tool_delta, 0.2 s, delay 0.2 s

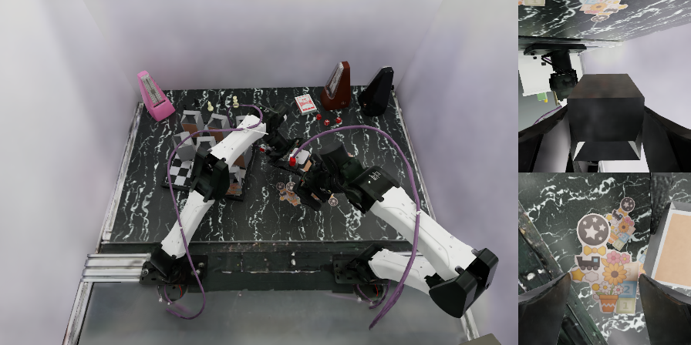R 115 757 355, -56 75 36, 49 -6 87, 72. L 121 829 478, 64 66 -40, 63 -15 76, 62. Camera 956, -3 88 48, 100 3 0

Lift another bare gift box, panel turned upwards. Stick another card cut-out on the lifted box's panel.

R511557493489503509497 L517486515508489486496
